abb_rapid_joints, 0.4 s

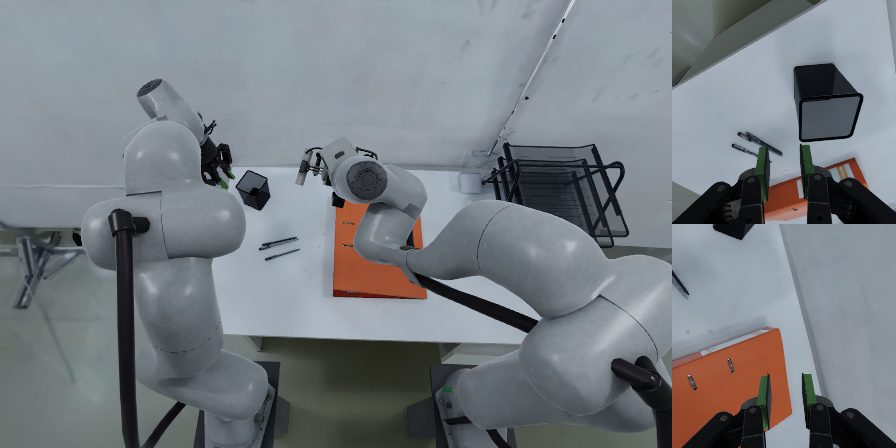R joints 20 -8 18 -137 -33 159 -13, 483 51 305, 56 15 -81, 82 -23 53, 31. L joints -16 18 33 -112 -28 116 -32, 560 384 179, -7 -28 -96, 89 -44 6, 30. Camera -94 47 1144, 47 1 -88, 2 -100 0
T_ROB_R: MoveAbsJ [20.2,-8.5,17.5,-137.0,-32.8,158.8,-12.6], vmax, fine, tool0;
T_ROB_R: g_MoveTo 30.5;
T_ROB_L: MoveAbsJ [-16.5,18.4,32.7,-112.4,-27.6,115.7,-32.0], vmax, fine, tool0;
T_ROB_L: g_MoveTo 30.0;

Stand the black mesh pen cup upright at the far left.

Stop;
